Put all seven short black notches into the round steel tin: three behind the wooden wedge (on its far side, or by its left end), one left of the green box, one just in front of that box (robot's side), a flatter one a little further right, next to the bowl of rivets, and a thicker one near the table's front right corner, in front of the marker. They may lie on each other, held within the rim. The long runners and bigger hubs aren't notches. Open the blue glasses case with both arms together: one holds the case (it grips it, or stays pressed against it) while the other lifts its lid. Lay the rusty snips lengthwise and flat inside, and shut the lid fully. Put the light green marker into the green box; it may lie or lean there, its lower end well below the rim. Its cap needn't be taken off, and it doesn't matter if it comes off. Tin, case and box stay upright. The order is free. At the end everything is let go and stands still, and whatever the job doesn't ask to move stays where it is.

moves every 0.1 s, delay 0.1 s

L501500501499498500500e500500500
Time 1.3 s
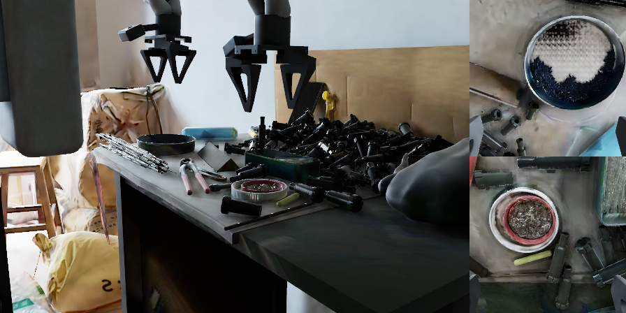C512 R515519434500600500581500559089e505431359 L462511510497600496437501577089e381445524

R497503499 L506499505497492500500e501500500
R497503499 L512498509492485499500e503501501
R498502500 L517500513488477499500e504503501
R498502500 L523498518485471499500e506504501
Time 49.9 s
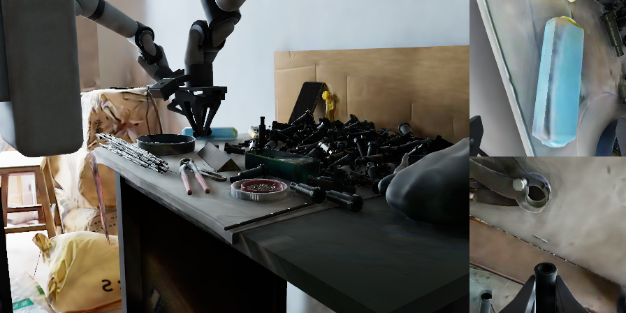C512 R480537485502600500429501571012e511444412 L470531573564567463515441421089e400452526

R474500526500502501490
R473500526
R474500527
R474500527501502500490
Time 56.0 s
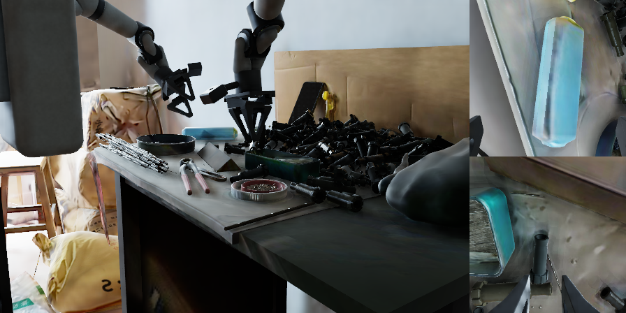C512 R510540487509599488443515581021e511446417 L470531573564567463515441421089e400452526

R503506499
R502506499
R501506498
R502506498
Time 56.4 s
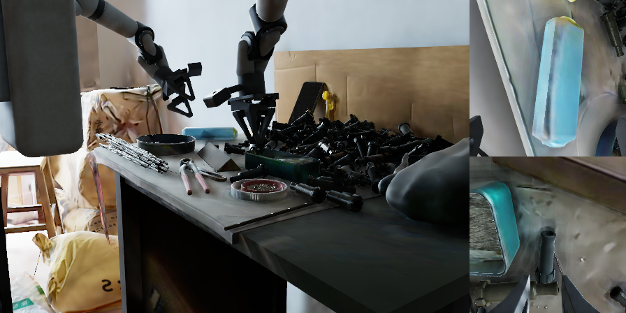C512 R512542487509599488444516581021e511446417 L470531573564567463515441421089e400452526

R501506499
R501505499
R499502500
hold
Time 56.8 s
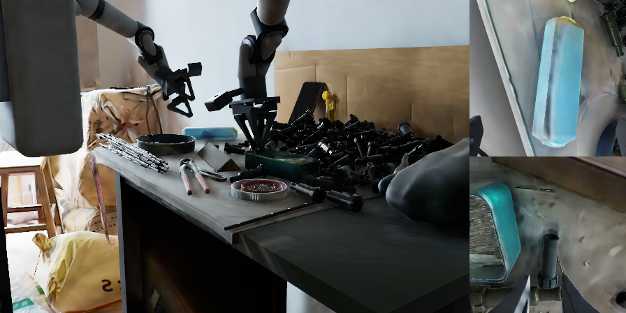C512 R512544486509599488444516581021e511447417 L470531573564567463515441421089e400452526

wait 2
R499504500500503500500
R498508500500507500500
R499511498499506500500
R499511497
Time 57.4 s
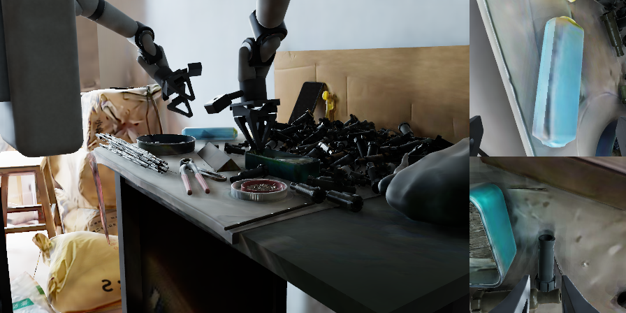C512 R512545487509599488448515584021e510448417 L470531573564567463515441421089e400452526

R500509498
R500507498
R501506498
R501507498
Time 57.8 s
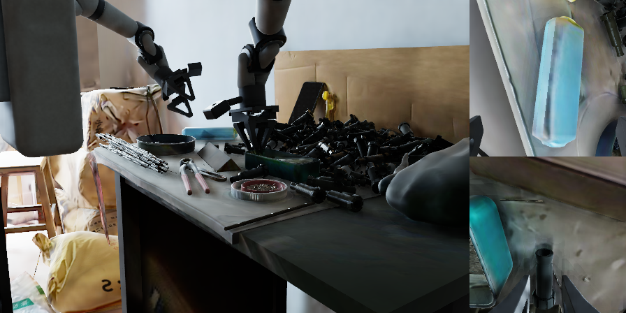C512 R512548486508599487449516585021e510451418 L470531573564567463515441421089e400452526

R501507498
R500506499
R500504499
R500502499
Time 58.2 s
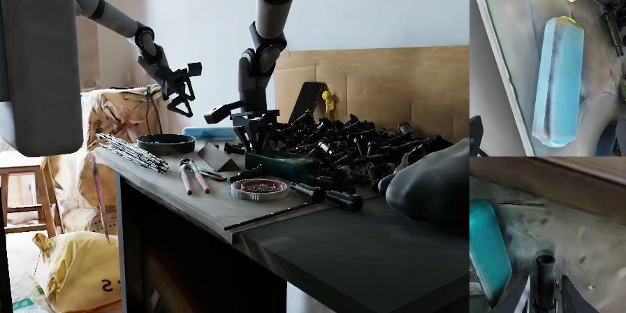C512 R512550486508599487449516585021e510451418 L470531573564567463515441421089e400452526

R500502499500500500479
R500501500500500499479
R500501499500500499491
R500501499500500500491
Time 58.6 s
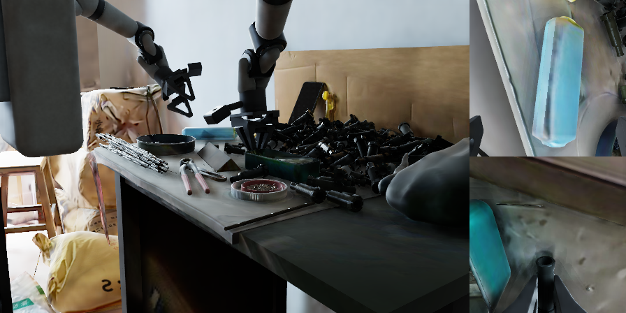C512 R512550486509599487449516585010e510451418 L470531573564567463515441421089e400452526

R502502498500500500491
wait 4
R498488501
R497476503
R497465505
R502460508
R492471513501504499491
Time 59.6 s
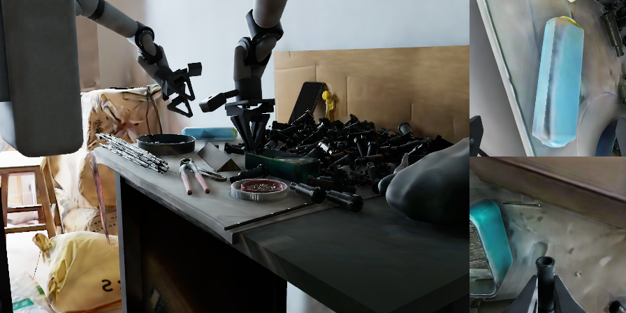C512 R509541487508599487448515584010e510447417 L470531573564567463515441421089e400452526

R481483517502507499491
R472493519502507500491
R466497521502506501491
R465500521501506502491
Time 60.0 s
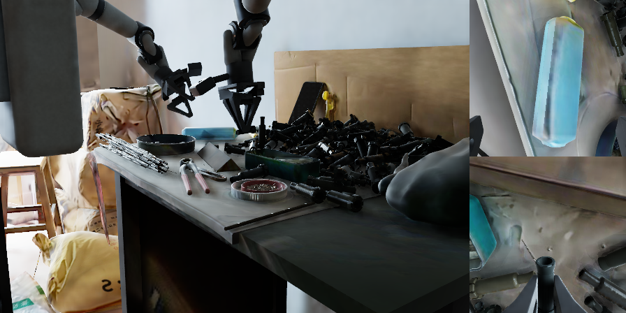C512 R502536495509599490458513590010e510446419 L470531573564567463515441421089e400452526

R465500519501506502491
R466500520502507501491
R465500520502506501491
R465499520502506502491
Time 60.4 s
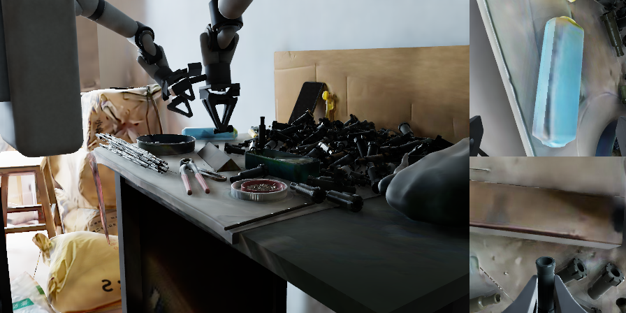C512 R491537502507599492466510593010e507449425 L470531573564567463515441421089e400452526

R466499520502506502491
R466499519501506502491
R465500519501506501491
R467500520502507501491
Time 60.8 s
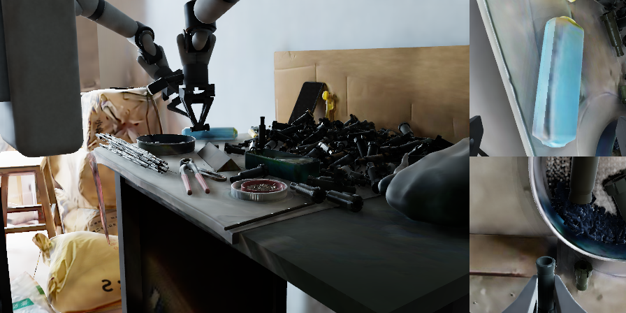C512 R476537511504600495475505597010e502454432 L470531573564567463515441421089e400452526

R467500519502507501491
R468500520501507501491
R467499520501507501491
R467499520502507501491
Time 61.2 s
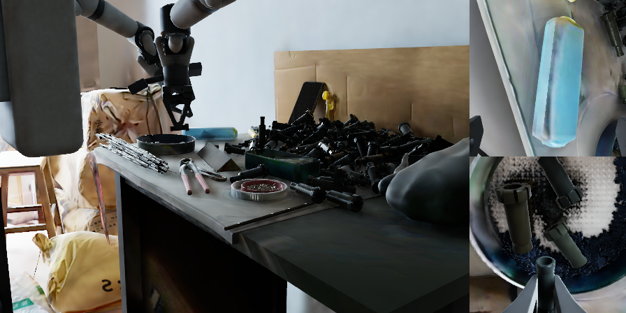C512 R464538519502600498486502599010e495458439 L470531573564567463515441421089e400452526

R469500517502505501491
R479500512501503501491
R487506508500503501491
R492512506
